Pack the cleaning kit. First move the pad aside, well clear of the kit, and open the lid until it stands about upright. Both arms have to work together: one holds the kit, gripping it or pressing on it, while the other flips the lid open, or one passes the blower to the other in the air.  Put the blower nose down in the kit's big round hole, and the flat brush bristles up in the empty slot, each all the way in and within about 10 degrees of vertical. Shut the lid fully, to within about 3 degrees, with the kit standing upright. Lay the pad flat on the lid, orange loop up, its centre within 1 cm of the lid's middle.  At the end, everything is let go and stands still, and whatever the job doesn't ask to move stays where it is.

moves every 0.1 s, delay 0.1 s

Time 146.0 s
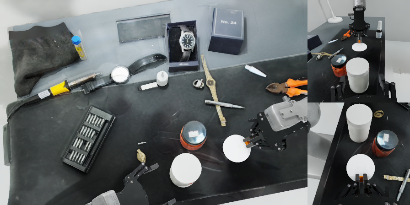C570 R552688292435571472460499592007e639605253 L505675268586525544546500411071e427646164

R512537501
R506526500
R502517499
R499508499499500500525
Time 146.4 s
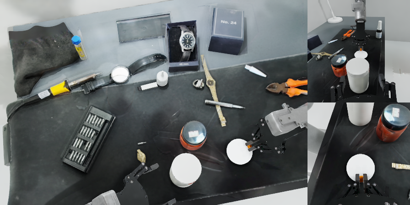C570 R555699293435571472460500592007e637608255 L505675268586525544546500411071e427646164

R500503499500500500525
R500501499500500500518
hold
hold
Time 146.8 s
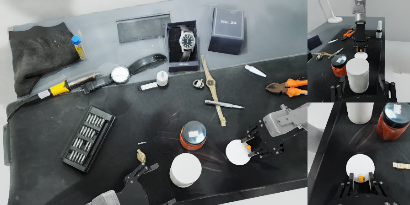C570 R555700293435571472460500592030e637609256 L505675268586525544546500411071e427646164

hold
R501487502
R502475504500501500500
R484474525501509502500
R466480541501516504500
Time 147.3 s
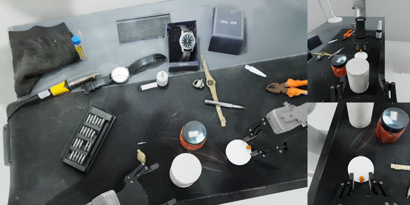C570 R554694296433570475466501594030e637608256 L505675268586525544546500411071e428647164

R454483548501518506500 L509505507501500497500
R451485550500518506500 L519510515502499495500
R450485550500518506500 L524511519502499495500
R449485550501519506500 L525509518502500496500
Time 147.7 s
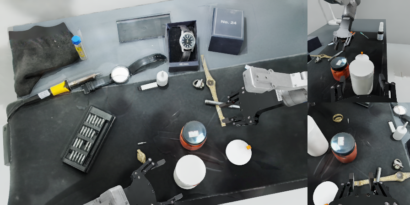C570 R535688316424564495493500600030e633613263 L511678273587520545546500411071e431652168

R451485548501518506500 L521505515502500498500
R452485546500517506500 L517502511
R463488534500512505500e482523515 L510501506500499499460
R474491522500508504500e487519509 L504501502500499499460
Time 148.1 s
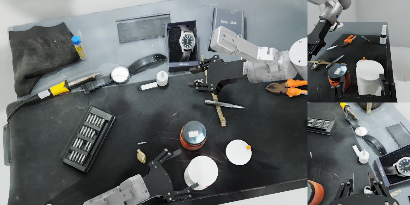C570 R517682334420558515518499598030e627620270 L518679277587517546546500411059e435658172

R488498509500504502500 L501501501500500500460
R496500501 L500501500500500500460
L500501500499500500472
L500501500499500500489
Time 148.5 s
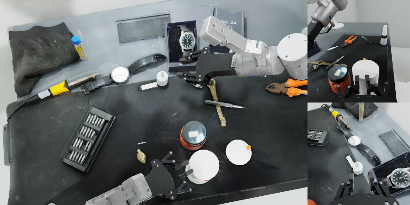C570 R514682337420557517521500598030e624624272 L518680277587518546546500411000e436658173

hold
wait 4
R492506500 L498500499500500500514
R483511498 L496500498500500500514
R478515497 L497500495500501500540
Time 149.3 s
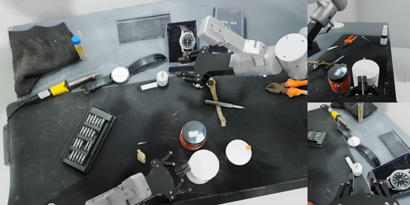C570 R511683337420557518521499598030e623625273 L517680277587518546546500411011e436658173

R479516499 L499500494500502500540
R483514501 L501499494500502500540
R486511501 L502499494500502500529
R490508501 L502499496500501500517
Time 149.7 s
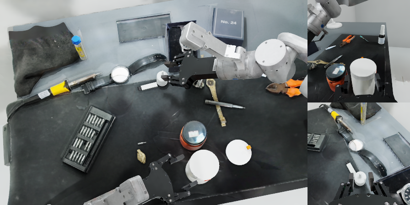C570 R504688337420557518521499598030e618629276 L517680275588518544544500410063e435657172

R493506500 L501499498501500500507
R497504500499501499470
R499503499499501499470
R500501499500500500483
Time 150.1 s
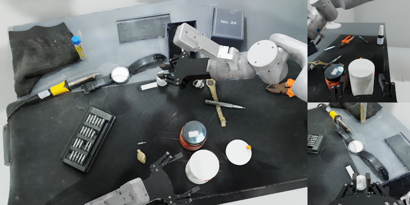C570 R502690338420557518522500598003e616631277 L518679275588517543544500410070e435657172

hold
hold
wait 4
L509501504
L517501508
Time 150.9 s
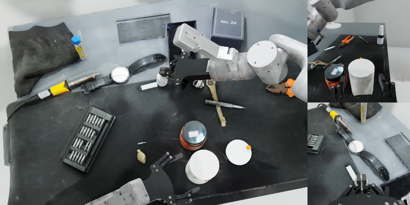C570 R502690337420557518522500598002e616631277 L519680275588518543544501410070e436658173

L519500510
L517500509
L513500508
L510500507
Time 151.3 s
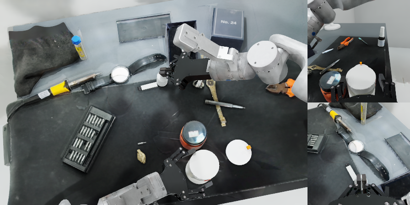C570 R502690337420557518522500598002e616631277 L526680278588517543544501410070e439661176

L506501505
L503500503
L501501502499500500460
L501501501499500500460
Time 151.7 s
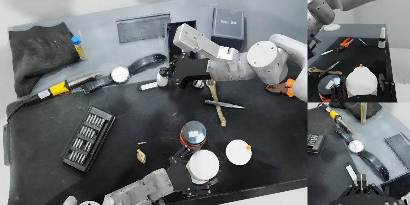C570 R502690337420557518522500598002e616631277 L528680279588517543544500410064e440662177

L500500501500500500460
L500500501500500500460
L500501500500500500460
L500500500
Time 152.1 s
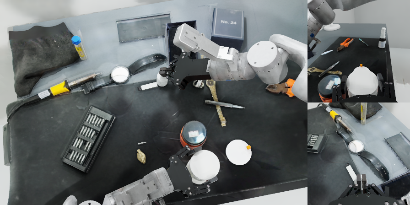C570 R502690337420557518522500598002e616631277 L528680279588517543544500410064e440662177

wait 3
L498500500
L497500500
L491500499500498500490
L487500497
L484500496500497500490
L483500496500497500490
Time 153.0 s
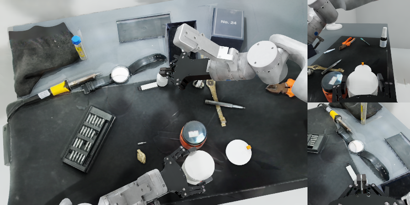C570 R502690337420557518522500598002e616631277 L523680279587517546547500411064e439660175

L487500497
L491501498
L495500499
L498500499
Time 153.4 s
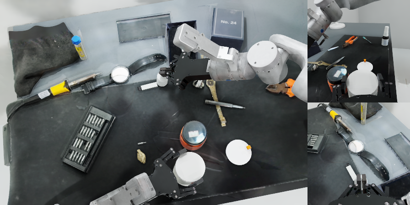C570 R502690337420557518522500598002e616631277 L519680278586517547548500412064e437658173

hold
hold
L499500500494499499490
L499499501489499497490
L499498502483500495490
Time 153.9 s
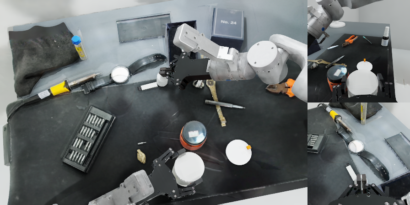C570 R502690337420557518522500598002e616631277 L519679278586519547549492413064e437659173

L499498503478500493490
L499497505476500493490
L498498505476500493490
R500489499501500500499 L498499506477500493490
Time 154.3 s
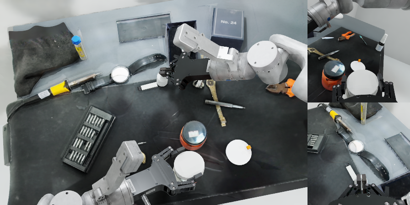C570 R502690337420557518522500598002e617630277 L519677280589523539545458422064e440662178

R500477498503499501499 L497499507477500493490
R503470495514498504499 L497500508476500493490
R507471490523497505499 L497500509476500493490
R510477481526496506499 L497501509476500494490
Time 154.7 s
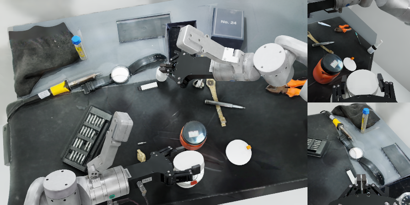C570 R503679335417549526519482596002e622627273 L518676281592524529538428442064e443666185

R510479480527496506499 L496501510476499494490
R511481479527496506499 L496502510476499493490
R510480479527496507499 L496503509477500494490
R510482479526496506499 L496505507475501494490e455490529
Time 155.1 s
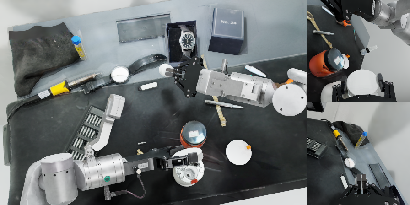C570 R506668328411526537517444581002e629623264 L517675285595523523529410468064e441668193

R510482479527496506499 L496505508472501493490e464491529
R510480480527496507499e507500485 L495507508470501493490e470491529
R510481480527496507499e505502487 L496507508470501493490e469488529
R509482482526497506499 L496506506477501494490e470486525
